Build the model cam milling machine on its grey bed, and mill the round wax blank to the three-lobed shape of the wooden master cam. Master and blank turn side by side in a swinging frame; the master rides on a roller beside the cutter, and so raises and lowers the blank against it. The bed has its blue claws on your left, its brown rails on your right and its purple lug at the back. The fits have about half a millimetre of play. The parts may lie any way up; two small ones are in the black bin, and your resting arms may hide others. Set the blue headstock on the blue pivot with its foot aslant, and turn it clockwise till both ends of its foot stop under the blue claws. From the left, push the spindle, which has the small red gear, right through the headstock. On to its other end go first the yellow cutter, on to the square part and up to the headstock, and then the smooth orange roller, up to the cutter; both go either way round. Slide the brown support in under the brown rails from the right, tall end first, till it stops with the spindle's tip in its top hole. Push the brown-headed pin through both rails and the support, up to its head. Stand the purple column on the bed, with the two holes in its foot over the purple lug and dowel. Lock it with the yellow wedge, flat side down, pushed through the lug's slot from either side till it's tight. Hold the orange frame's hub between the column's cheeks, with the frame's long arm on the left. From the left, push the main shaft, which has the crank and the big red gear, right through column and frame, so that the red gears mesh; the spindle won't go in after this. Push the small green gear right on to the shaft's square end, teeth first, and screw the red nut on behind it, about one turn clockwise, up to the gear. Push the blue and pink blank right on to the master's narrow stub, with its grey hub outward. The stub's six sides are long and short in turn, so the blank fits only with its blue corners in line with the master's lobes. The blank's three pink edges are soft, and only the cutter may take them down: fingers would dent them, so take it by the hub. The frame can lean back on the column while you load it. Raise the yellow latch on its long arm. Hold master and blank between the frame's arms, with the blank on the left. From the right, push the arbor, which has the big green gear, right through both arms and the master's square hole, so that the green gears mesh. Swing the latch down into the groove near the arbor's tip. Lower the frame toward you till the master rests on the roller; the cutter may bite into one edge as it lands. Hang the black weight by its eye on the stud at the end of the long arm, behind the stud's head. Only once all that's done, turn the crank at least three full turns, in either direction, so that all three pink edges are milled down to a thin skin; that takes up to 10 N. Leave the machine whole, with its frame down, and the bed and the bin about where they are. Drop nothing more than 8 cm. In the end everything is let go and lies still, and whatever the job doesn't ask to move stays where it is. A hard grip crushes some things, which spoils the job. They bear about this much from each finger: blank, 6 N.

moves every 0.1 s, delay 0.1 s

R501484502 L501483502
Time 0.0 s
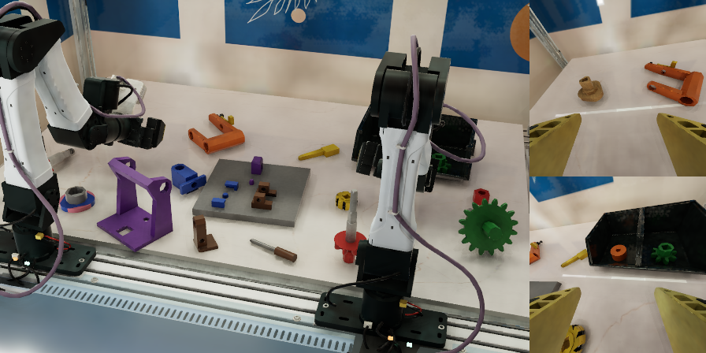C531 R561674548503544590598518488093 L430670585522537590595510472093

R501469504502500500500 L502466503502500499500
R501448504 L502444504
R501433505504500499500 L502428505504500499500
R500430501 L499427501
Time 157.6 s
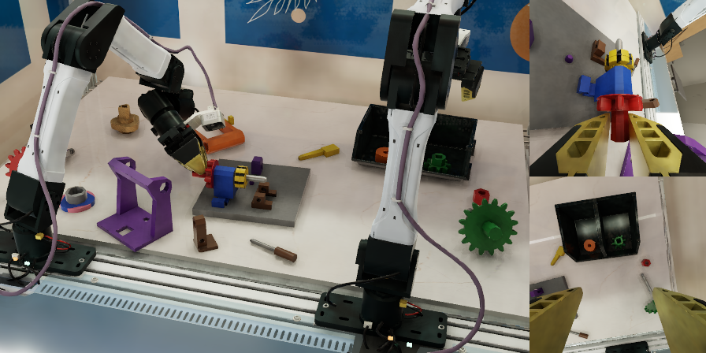C531 R579637546514594531590501456089 L469673536559551438487430430020

R503479504509498494500
R503478504509498495500
R502481504508498496500
R502487504506499497500
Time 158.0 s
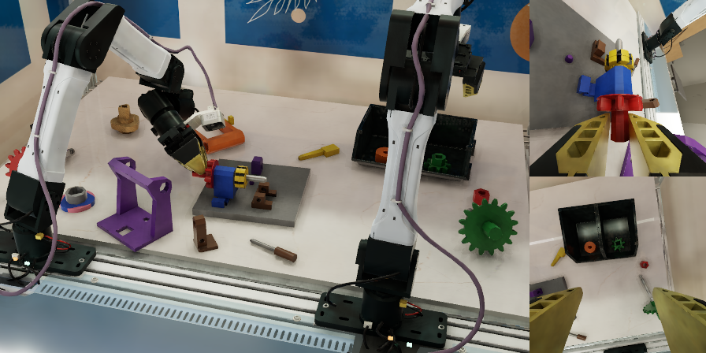C531 R579633546517592536591500458089 L469673536559551438487430430020

R502494504503500498500
R501499503
hold
hold
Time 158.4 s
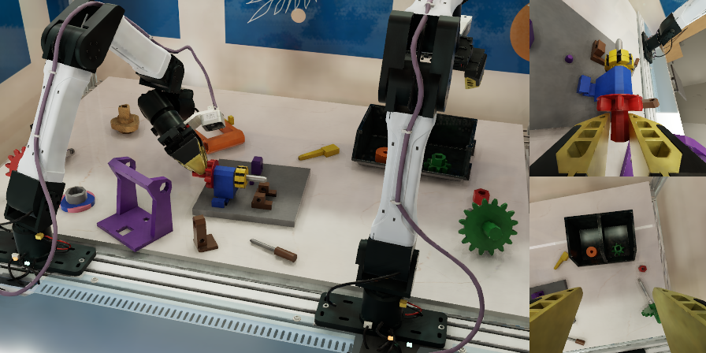C531 R580631547519590539591500458089 L469673536559551438487430430020

hold
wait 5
R500501500500500501461
R500501500500500501461
R500501501500500501479
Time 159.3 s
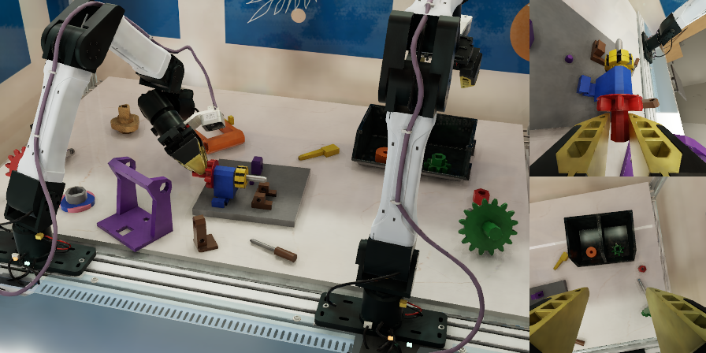C531 R580631547519590539591499458061 L469673536559551438487430430020

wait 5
R499503502
R499504502499502502500
R499506503499503502500
R498508504499505503500
R498510505498505503500
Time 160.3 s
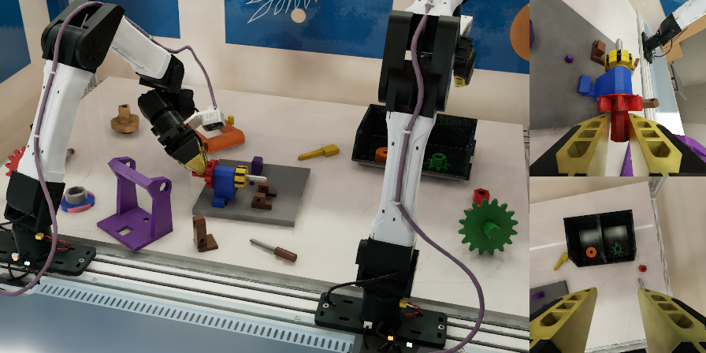C531 R580631547519590539590500457051 L469673536559551438487430430020

R498511506498506504500
R497511507498506504500
R496510507498507504500
R494510507498507505500
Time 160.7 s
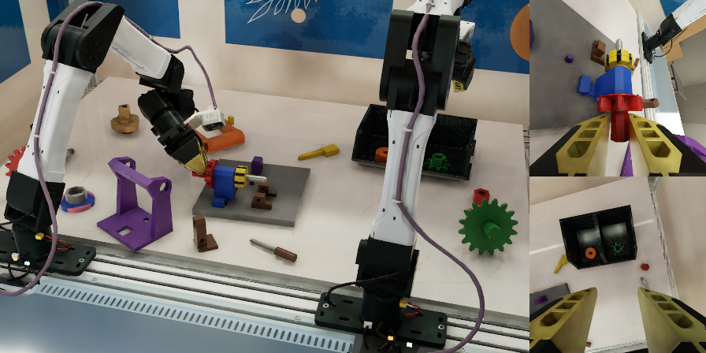C531 R580634549518592536587503451051 L469673536559551438487430430020

R494511507498508505500
R493513506497508505500
R493515506497509506500
R493514507497509506500
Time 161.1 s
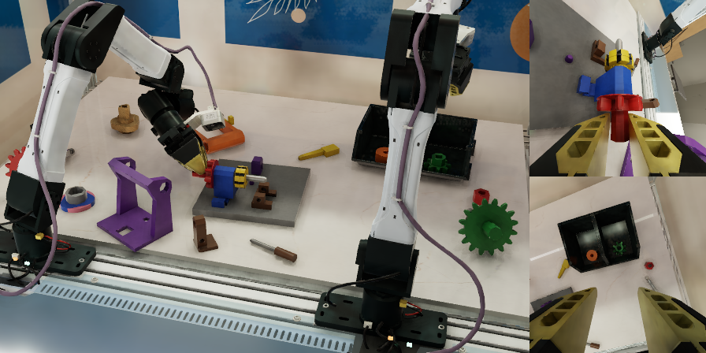C531 R579637551516593534583506444051 L469673536559551438487430430020

R493514506497509506500
R492514506496509506500
R491515505496509506500
R491515505496509506500
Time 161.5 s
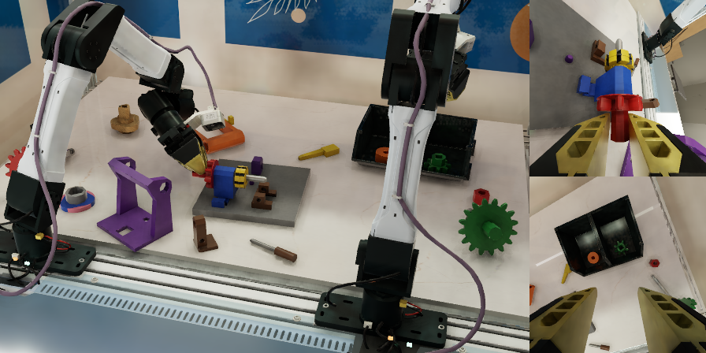C531 R579640553515593532578509438051 L469673536559551438487430430020

R491516504495509507500
R491516504495509507500
R491516504495509507500
R490517502495509507500
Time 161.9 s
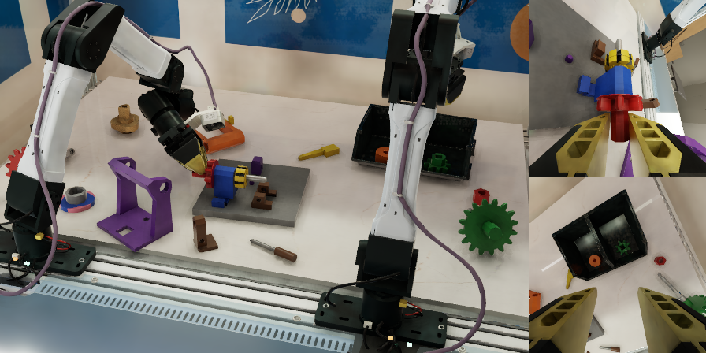C531 R579643556514594530571511431051 L469673536559551438487430430020

R489516502495509507500
R489516502495509508500
R489516503495509508500
R488517503495509508500
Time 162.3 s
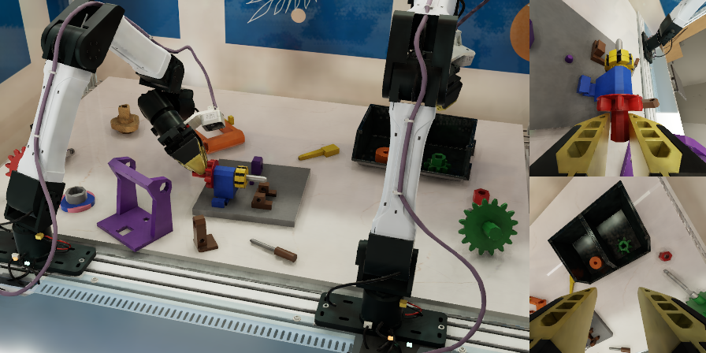C531 R578647558513595527564513424051 L469673536559551438487430430020

R487518502494509508500
R486518502494508509500
R487517502495508509500
R487517502494509509500
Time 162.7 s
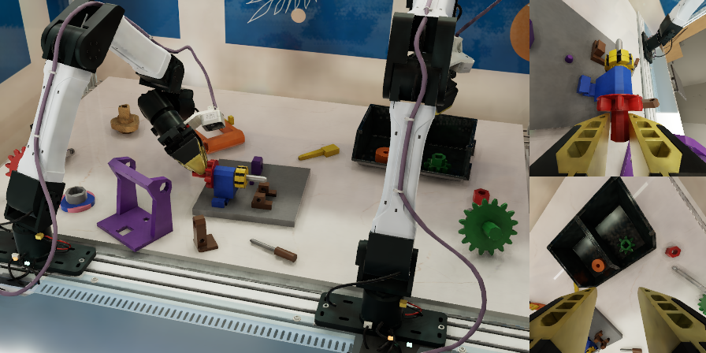C531 R577650561511596525556515419051 L469673536559551438487430430020

R487517501494509509500
R487518502494509509500
R486519500494508509500
R486518501494508509500
